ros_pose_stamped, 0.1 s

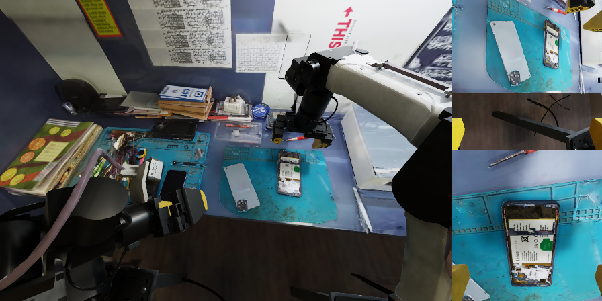R 394 -145 100, -4 1 -100, -9 -100 -1, 94. L 164 121 187, 54 -55 -63, 0 -75 66, 94. Camera 56 9 565, 53 9 -84, 10 -99 -5
right_pose: {position: {x: 0.3936, y: -0.1445, z: 0.1001}, orientation: {x: -0.999, y: 0.047, z: 0.021, w: 0.003}}
right_gripper: {position: 0.0940}
left_pose: {position: {x: 0.1637, y: 0.1207, z: 0.1874}, orientation: {x: 0.899, y: 0.100, z: 0.262, w: 0.337}}
left_gripper: {position: 0.0940}

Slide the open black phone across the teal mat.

right_pose: {position: {x: 0.3938, y: -0.1447, z: 0.1000}, orientation: {x: -0.999, y: 0.048, z: 0.021, w: 0.003}}
right_gripper: {position: 0.0924}
left_pose: {position: {x: 0.1636, y: 0.1207, z: 0.1874}, orientation: {x: 0.899, y: 0.100, z: 0.262, w: 0.337}}
